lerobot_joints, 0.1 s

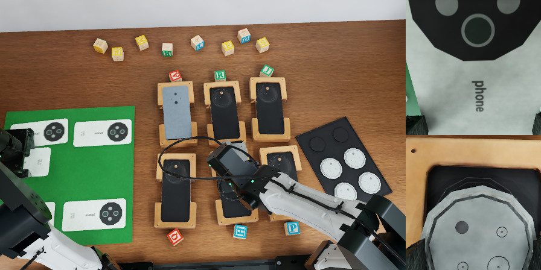R joints 45 88 40 -20 15 37, 249 -59 52, 44 8 -90, 10 -99 -3, 53. L joints 36 110 83 -63 1 -54, 287 459 88, -1 -1 -100, 100 1 -1, 73. Camera 17 32 916, 36 -2 -93, -4 -100 0
{"right_j1.pos": 45.0, "right_j2.pos": 87.6, "right_j3.pos": 40.2, "right_j4.pos": -20.4, "right_j5.pos": 14.8, "right_j6.pos": 36.6, "right_grip.pos": 53, "left_j1.pos": 36.0, "left_j2.pos": 110.5, "left_j3.pos": 83.2, "left_j4.pos": -62.9, "left_j5.pos": 0.6, "left_j6.pos": -53.8, "left_grip.pos": 72}

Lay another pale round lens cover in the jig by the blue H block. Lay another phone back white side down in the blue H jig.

{"right_j1.pos": 45.4, "right_j2.pos": 88.4, "right_j3.pos": 42.1, "right_j4.pos": -20.3, "right_j5.pos": 16.8, "right_j6.pos": 39.1, "right_grip.pos": 42, "left_j1.pos": 36.0, "left_j2.pos": 110.5, "left_j3.pos": 83.2, "left_j4.pos": -62.9, "left_j5.pos": 0.6, "left_j6.pos": -53.8, "left_grip.pos": 61}
